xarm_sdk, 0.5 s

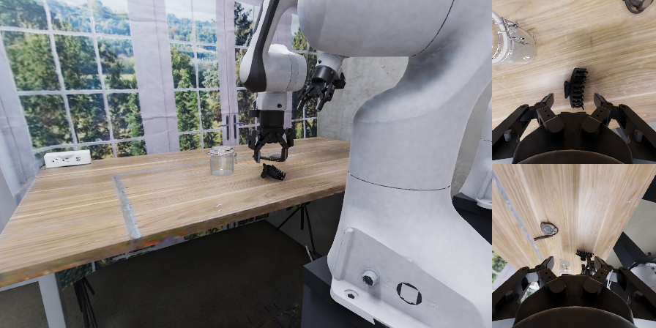R 539 -154 212, 0 50 -87, -100 0 1, 85. L 469 72 61, -1 0 -100, -21 -98 0, 85. Camera -155 570 250, 81 -52 -25, -54 -84 0
right.set_servo_cartesian([538.5, -153.8, 211.8, 179.6, 30.1, -90.4])
right.set_gripper_position(850)
left.set_servo_cartesian([469.3, 72.2, 60.9, 179.8, 0.6, -12.0])
left.set_gripper_position(846)

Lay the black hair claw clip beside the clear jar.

right.set_servo_cartesian([541.9, -152.8, 210.8, 179.6, 30.1, -90.3])
left.set_servo_cartesian([472.3, 69.8, 38.8, 179.8, 0.4, -12.3])
left.set_gripper_position(850)
